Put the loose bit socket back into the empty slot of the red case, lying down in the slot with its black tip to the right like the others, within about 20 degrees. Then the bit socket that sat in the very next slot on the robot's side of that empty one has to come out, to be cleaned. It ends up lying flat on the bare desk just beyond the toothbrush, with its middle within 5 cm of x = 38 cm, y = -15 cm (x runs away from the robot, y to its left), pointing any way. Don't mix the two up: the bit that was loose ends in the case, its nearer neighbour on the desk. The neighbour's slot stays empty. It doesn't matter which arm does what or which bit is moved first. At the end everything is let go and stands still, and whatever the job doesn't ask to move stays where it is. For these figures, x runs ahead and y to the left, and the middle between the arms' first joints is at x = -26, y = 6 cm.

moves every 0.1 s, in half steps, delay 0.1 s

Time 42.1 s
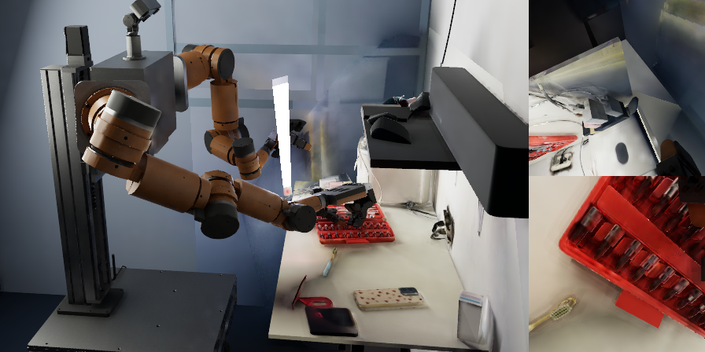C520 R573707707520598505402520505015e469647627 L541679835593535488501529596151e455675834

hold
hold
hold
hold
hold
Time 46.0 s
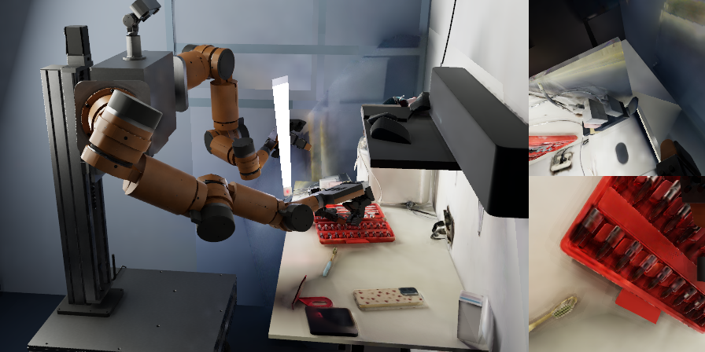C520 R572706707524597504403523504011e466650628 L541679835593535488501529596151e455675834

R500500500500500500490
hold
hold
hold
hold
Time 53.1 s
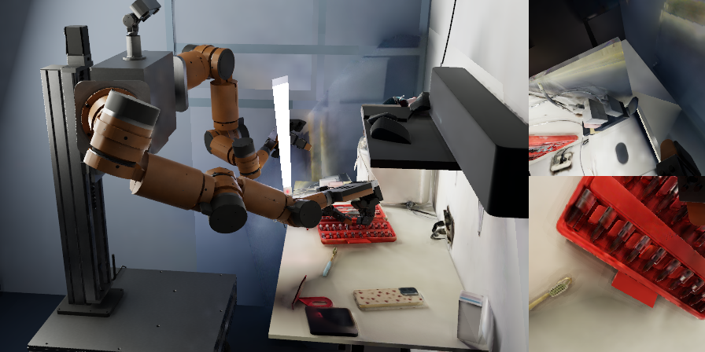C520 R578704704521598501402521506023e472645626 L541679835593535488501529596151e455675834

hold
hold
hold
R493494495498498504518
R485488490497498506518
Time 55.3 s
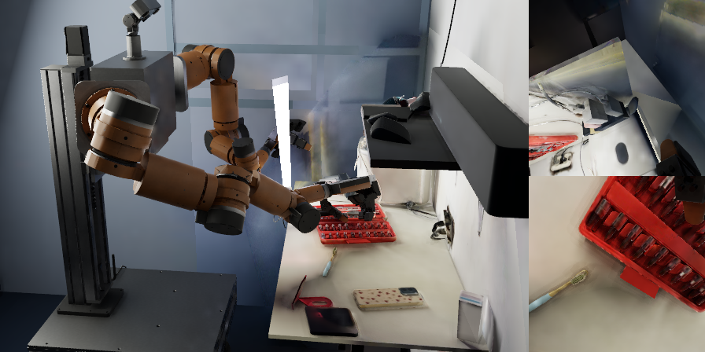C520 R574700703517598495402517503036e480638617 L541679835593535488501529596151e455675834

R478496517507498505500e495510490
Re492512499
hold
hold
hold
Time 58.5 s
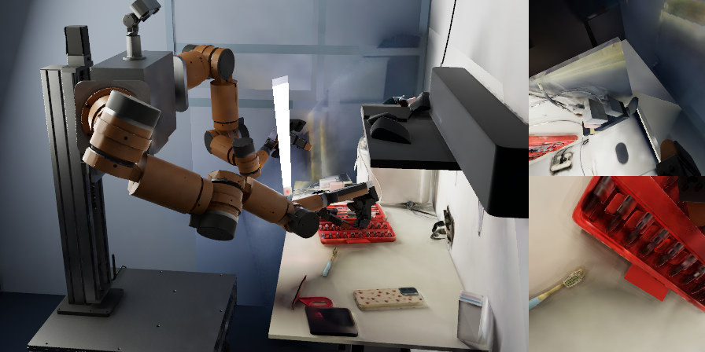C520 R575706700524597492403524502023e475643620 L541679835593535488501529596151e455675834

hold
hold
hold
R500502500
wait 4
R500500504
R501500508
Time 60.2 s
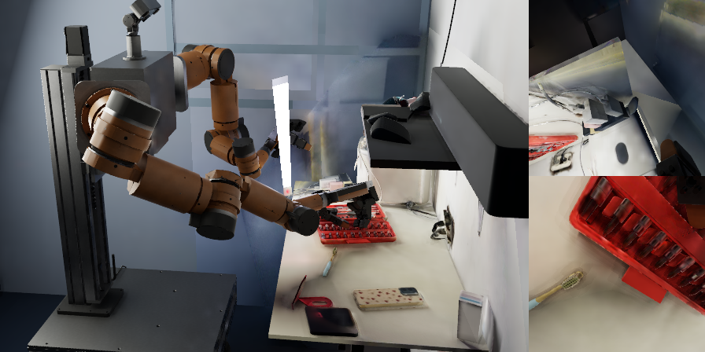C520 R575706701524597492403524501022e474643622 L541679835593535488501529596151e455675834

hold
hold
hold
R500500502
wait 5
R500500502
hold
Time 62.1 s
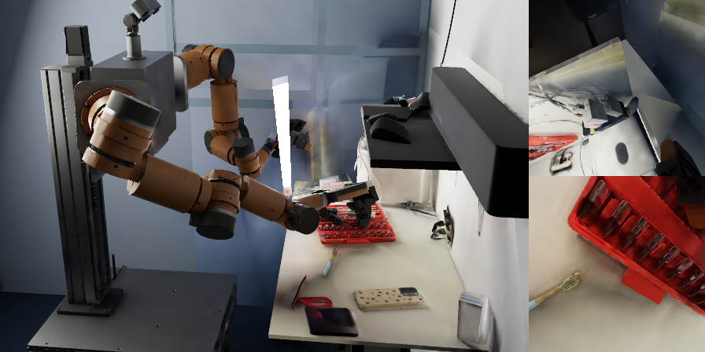C520 R575706702524597492403524501022e473644623 L541679835593535488501529596151e455675834

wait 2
R501498506
R501496508
R499494506494498497500
R499494506487498495500
R501492506489500495500
R501490506489500491500
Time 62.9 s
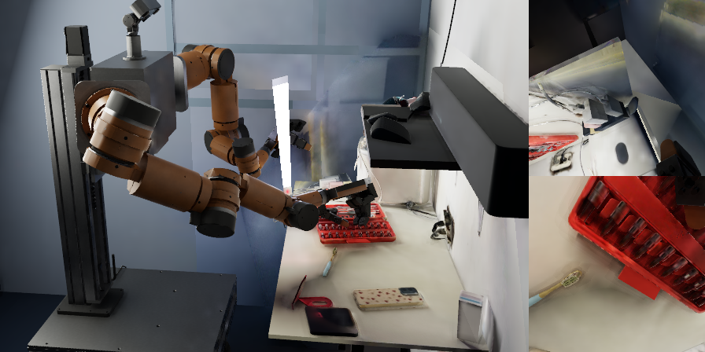C520 R575705703527595486404527499023e473643625 L541679835593535488501529596151e455675834

R499492506487498491500
R499494506489498491500
R500496502495500494500
hold
hold
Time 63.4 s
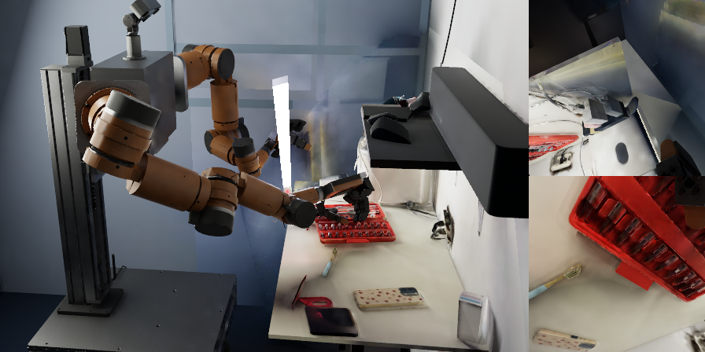C520 R575703704533592479406533496023e472643627 L541679835593535488501529596151e455675834

hold
hold
R500498496503498506500
R501496492506496513500
R503492488506496515500
R503492488505496511500
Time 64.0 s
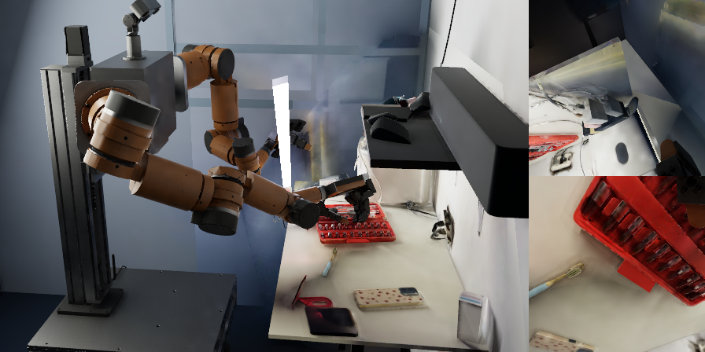C520 R575703703527594482404527495022e477640622 L541679835593535488501529596151e455675834

R497496488500496516506
R491498491494494521506
R489494493494492523507
R489494491492490521505
R491494491492492519507e510480495
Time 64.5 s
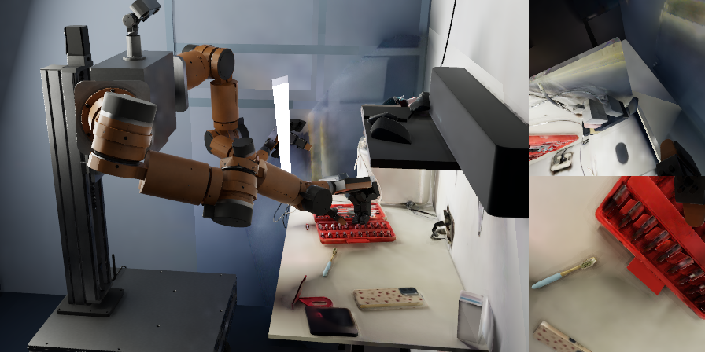C520 R572703701509598481401507488034e485631614 L541679835593535488501529596151e455675834

R489494491494496517505
R498494496495496511500
R504494502498496504500
R504496502
R502498502
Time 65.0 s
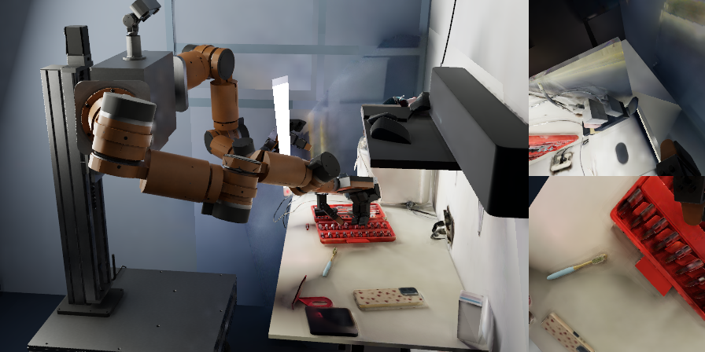C520 R570703700501597477401497485041e486628614 L541679835593535488501529596151e455675834

hold
hold
hold
hold
hold
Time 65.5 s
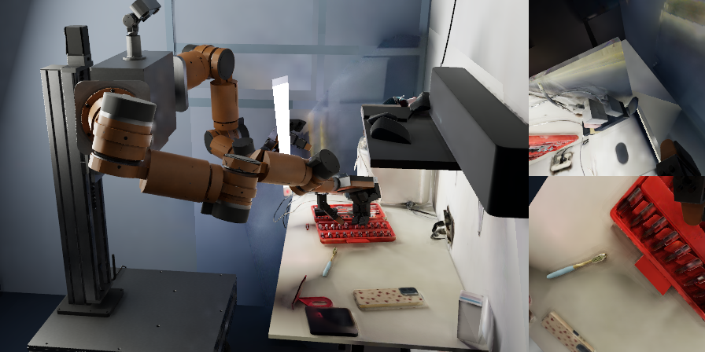C520 R570702700501597477401498485041e486628614 L541679835593535488501529596151e455675834

hold
R494508501500500500500
R486514500
R488514501
R494510503
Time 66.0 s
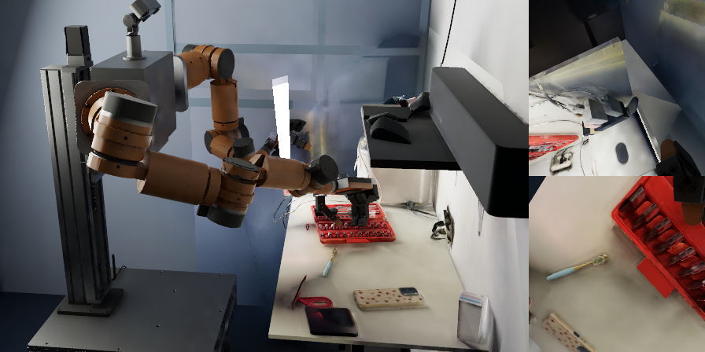C520 R569704700502597477401498485041e485631613 L541679835593535488501529596151e455675834

R498506500
hold
hold
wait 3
R496502500
R494502501
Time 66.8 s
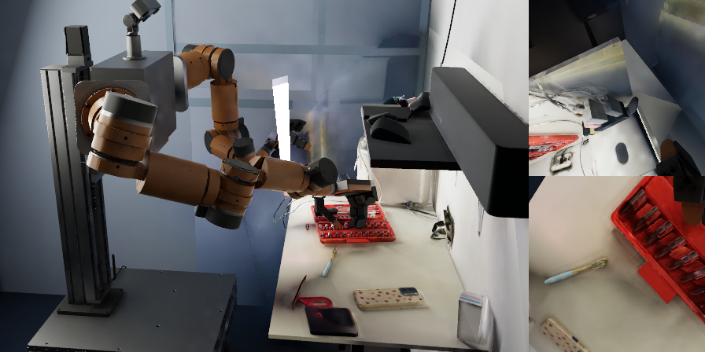C520 R568705700501597477401498485041e484632613 L541679835593535488501529596151e455675834

R494500501
R494500501
hold
hold
hold
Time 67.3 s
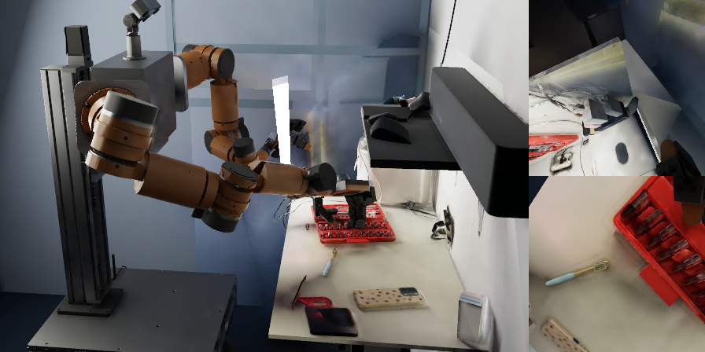C520 R567705700501597477401498485041e483634612 L541679835593535488501529596151e455675834

hold
R500500504
R503500506
R500500504
R498500500
hold
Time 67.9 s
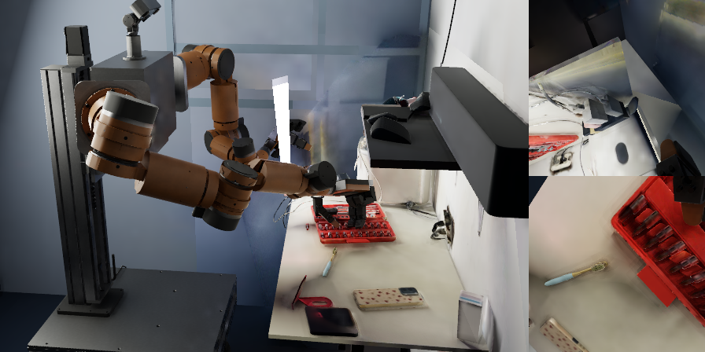C520 R567705701501597477401498485040e483634613 L541679835593535488501529596151e455675834

hold
hold
hold
R502500500
R504500500
hold
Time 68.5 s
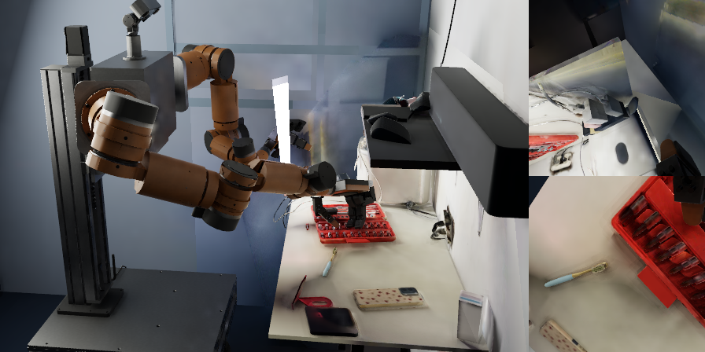C520 R567706701501597477401497485040e483634613 L541679835593535488501529596151e455675834

hold
hold
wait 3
R500500496
R499500492
R495500494
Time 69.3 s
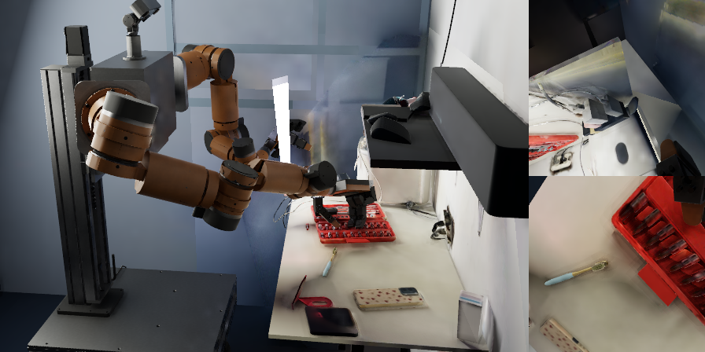C520 R568705700501597477401498485040e483634613 L541679835593535488501529596151e455675834

R494500499
R496500502
hold
hold
hold
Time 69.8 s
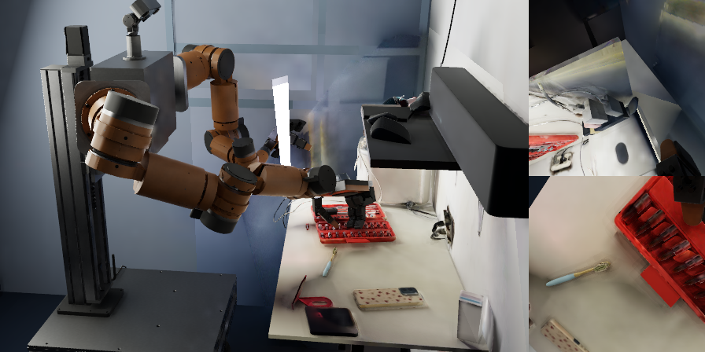C520 R567706700501597477401497485040e483636611 L541679835593535488501529596151e455675834

hold
R498500500
R496500498
R496500500
hold
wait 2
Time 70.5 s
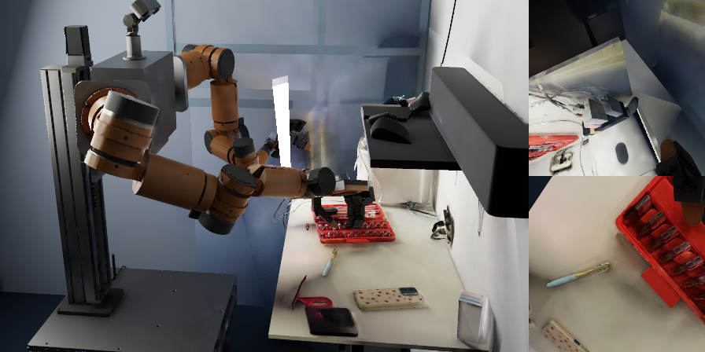C520 R566705700501597477401497485040e482637611 L541679835593535488501529596151e455675834

hold
R498502498
R496502498
R496502500
hold
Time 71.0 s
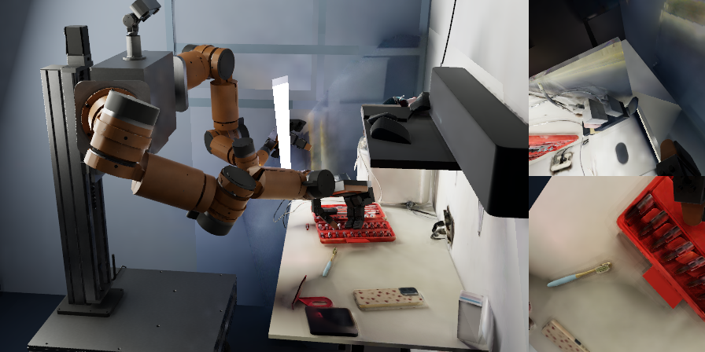C520 R566706699501597477401498485040e482638610 L541679835593535488501529596151e455675834

hold
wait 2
R498500500
R496500500
R496500500
Re494512501
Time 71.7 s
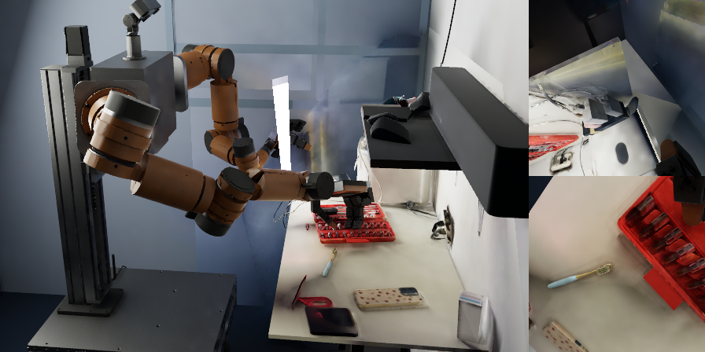C520 R565706699501597477401498485040e481639610 L541679835593535488501529596151e455675834

hold
hold
hold
R502492500
R504484500
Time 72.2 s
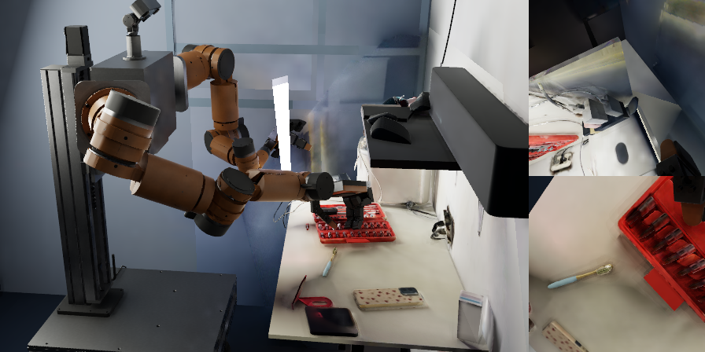C520 R565706699501597477401497485040e481640610 L541679835593535488501529596151e455675834

R501480510
R496478521e486518518
R488482536e479524532
R481488546
R485494528
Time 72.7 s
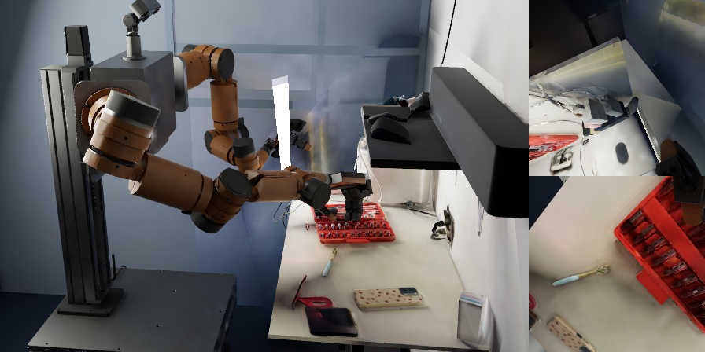C520 R564701705502597477401498484040e479641613 L541679835593535488501529596151e455675834

R495498507e493510511
hold
hold
hold
R508500501507508491500
R506498499505510491500
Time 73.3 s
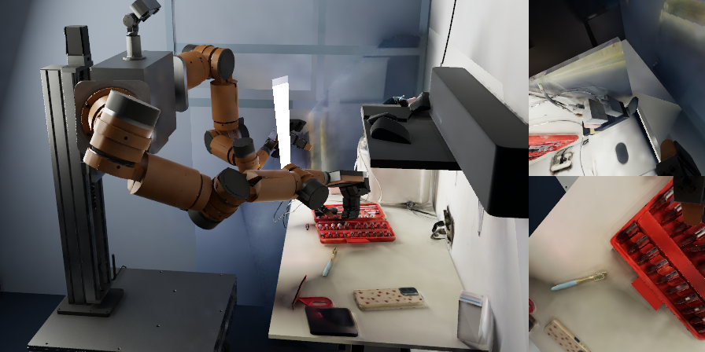C520 R564700707503598478401500484040e477643616 L541679835593535488501529596151e455675834

R498502500507518493500e458540517
R505498506512526485495
R501506506512526483495
R508502501510524481500
R508502503510522481500
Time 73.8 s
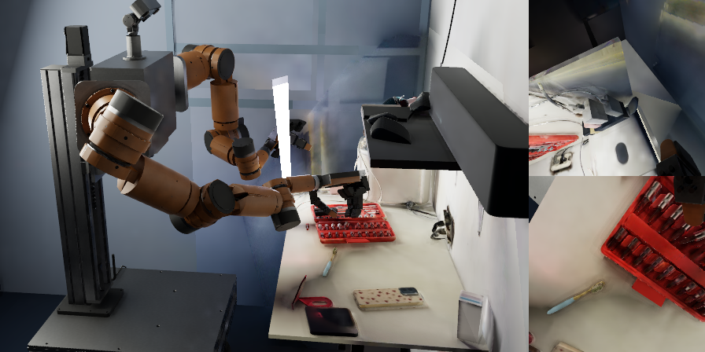C520 R567699707514598486401515505035e468651621 L541679835593535488501529596151e455675834

R508500503510522481495
R510498503510522481495
R508500499501512488500
R508490499499506490500e492494517
R502494502
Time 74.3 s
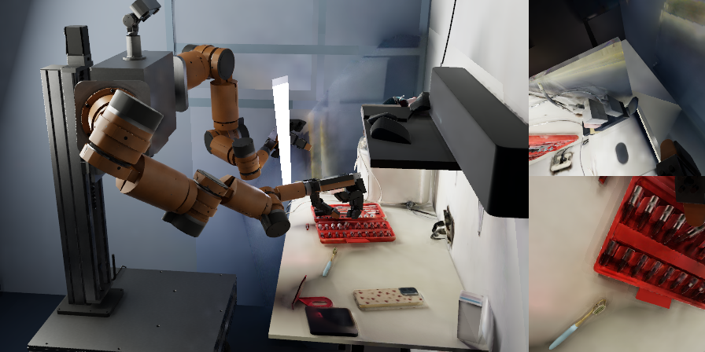C520 R569699707524597491406526523031e464647632 L541679835593535488501529596151e455675834

hold
Re528490481
Re551472474
R501504494e555458484
R504498496e546452501
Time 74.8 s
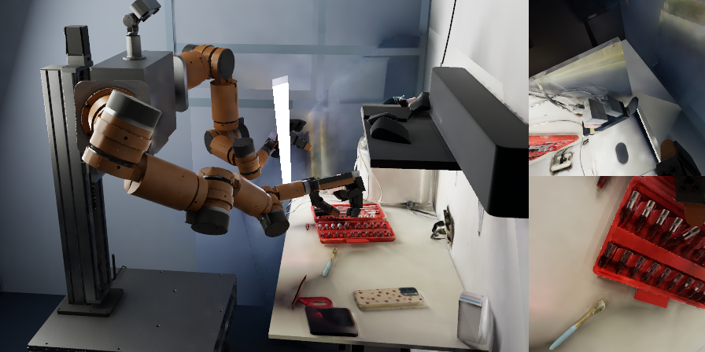C520 R569699708525596491407527523031e469643631 L541679835593535488501529596151e455675834

R504496500e536446516
R502496500e517466512
R502494502
hold
R504490502
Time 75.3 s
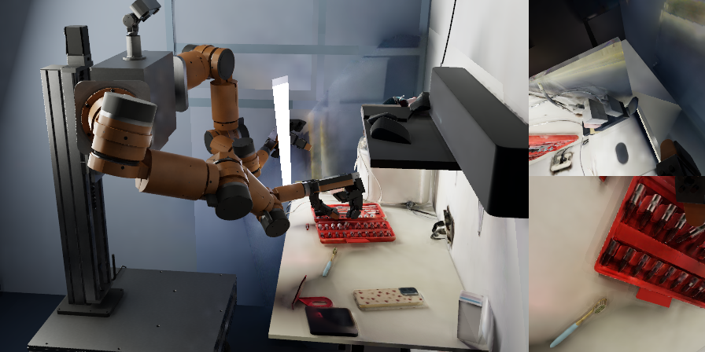C520 R568700707525596489406527522031e475636632 L541679835593535488501529596151e455675834

R504494502
R502496500
hold
hold
hold
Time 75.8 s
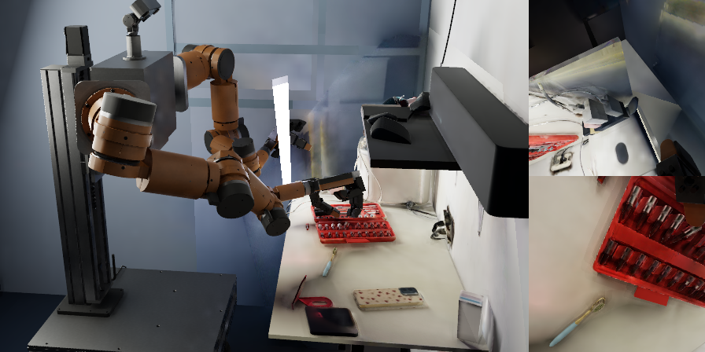C520 R569699707526596490407528523031e476635632 L541679835593535488501529596151e455675834

hold
R509510493502500502500
R517520486502500504500
R515520486
R509518491e470542499
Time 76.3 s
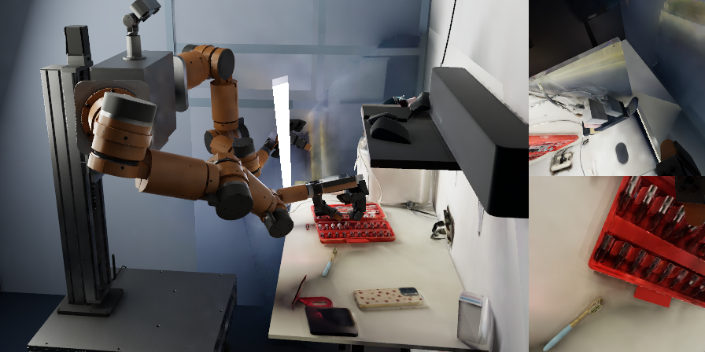C520 R571702706524597491406526523031e475637632 L541679835593535488501529596151e455675834

R504510496e476532499
R498506496
hold
hold
R502504500
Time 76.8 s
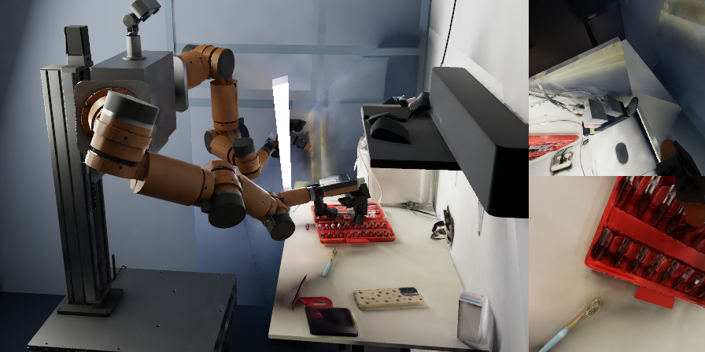C520 R572703705524597491406526523031e471642632 L541679835593535488501529596151e455675834

R502506498
R500504500
Re486512504
hold
hold
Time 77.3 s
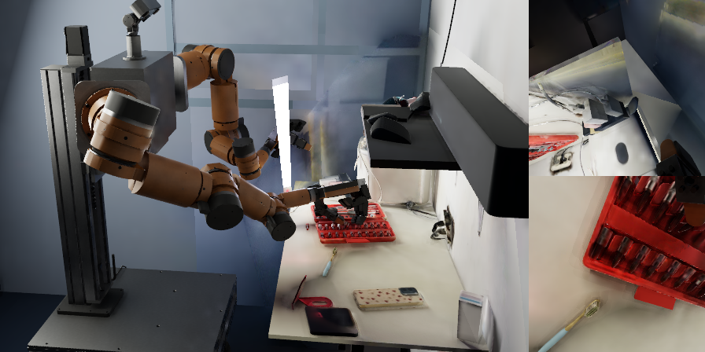C520 R572704705524597491406526523031e469644633 L541679835593535488501529596151e455675834

hold
hold
R502502498
R504504500
hold
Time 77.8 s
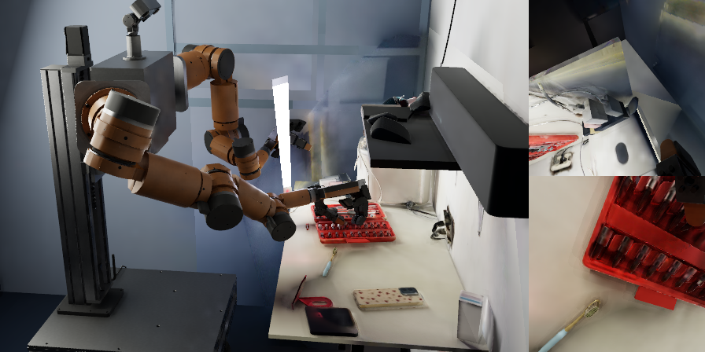C520 R572705704524597491406526523031e468644633 L541679835593535488501529596151e455675834

hold
hold
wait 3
R502500498
R504502498
hold
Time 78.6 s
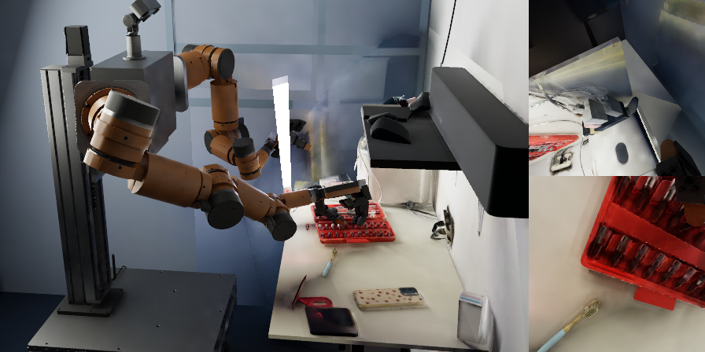C520 R573705704524597491406526523031e468645633 L541679835593535488501529596151e455675834

hold
hold
hold
hold
hold
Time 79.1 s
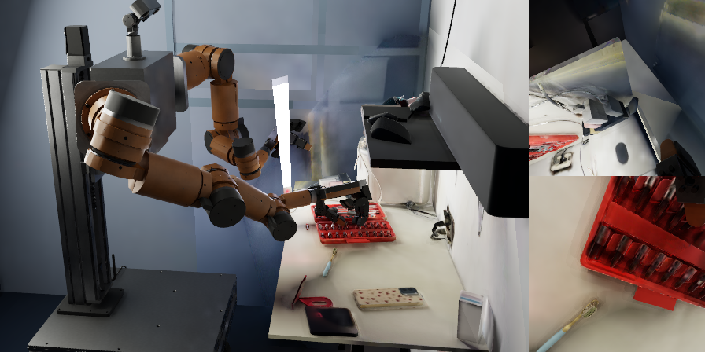C520 R573705704524597491406526523031e468645634 L541679835593535488501529596151e455675834

R502502498
R504504496
R502502498
Re494508501
Re492508501
hold
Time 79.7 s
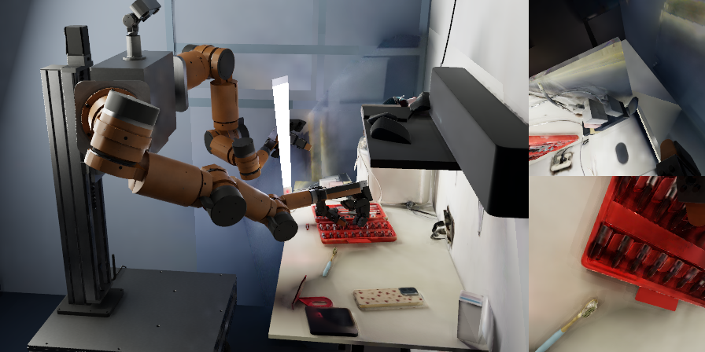C520 R573705704524597491406526523031e467645634 L541679835593535488501529596151e455675834

hold
hold
hold
hold
hold
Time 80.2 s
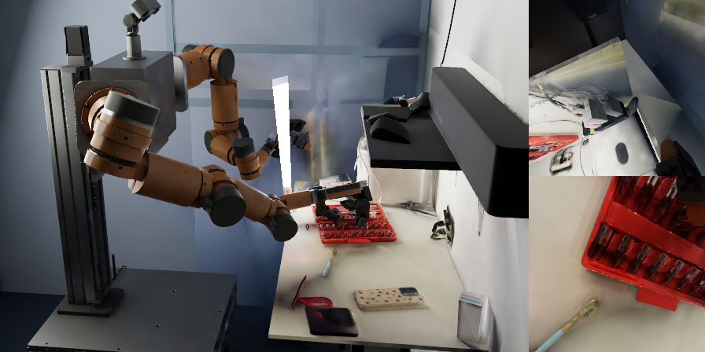C520 R573705704524597491406526523031e467646634 L541679835593535488501529596151e455675834

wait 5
R502498498
R504498498
R504498500
R504496500
hold
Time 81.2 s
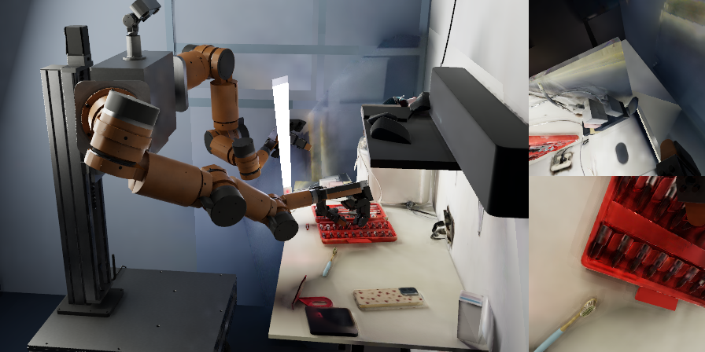C520 R574705704524597491406526523031e467646633 L541679835593535488501529596151e455675834

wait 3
R502498500
hold
R504498498
R504498498
hold
hold
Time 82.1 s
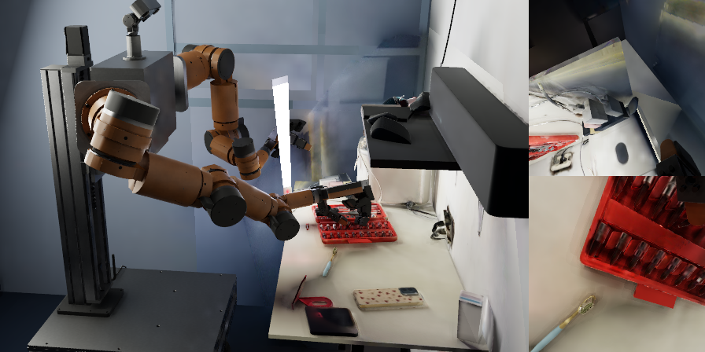C520 R575705703524597491406526523031e468645633 L541679835593535488501529596151e455675834

hold
hold
R502498500
R504496500
R504498498
R504498498
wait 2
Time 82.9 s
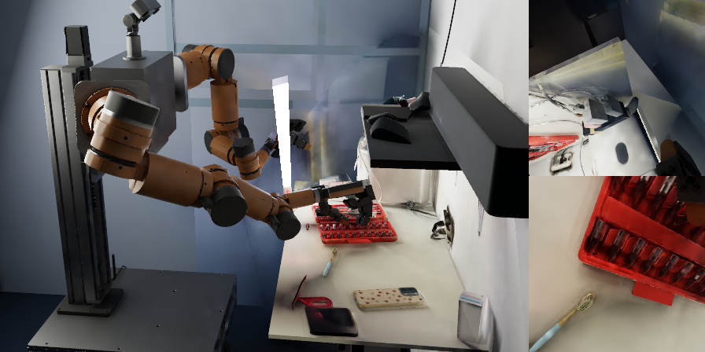C520 R575704703524597491406526523031e467646633 L541679835593535488501529596151e455675834

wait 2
R496494502
R490488503
R481488508
R476486517
R474488521
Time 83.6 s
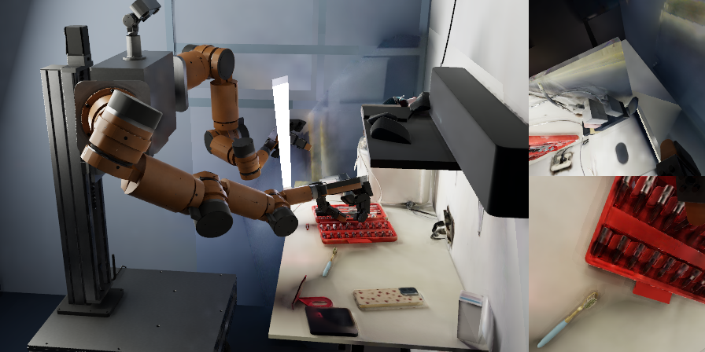C520 R573701704524597491406526523031e461651634 L541679835593535488501529596151e455675834

R472492521
R483496514
R496500504
hold
hold
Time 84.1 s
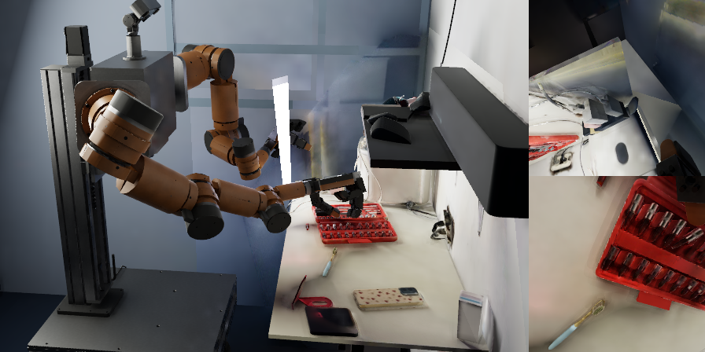C520 R569700708524597491406526523031e455653636 L541679835593535488501529596151e455675834

hold
R508504485506490499500
R517508472512480499500
R520510460507478493500
R521512457507478493500
R520514462506478495500
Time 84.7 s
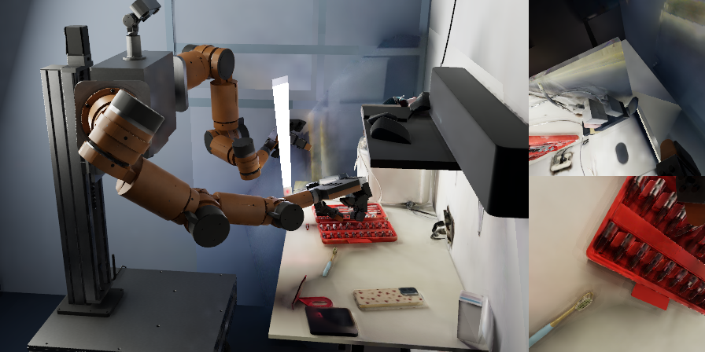C520 R572701703526597505404525512031e458659625 L541679835593535488501529596151e455675834

R525510457508480495500
R513512474504488496500
R505516491
R500510500
hold
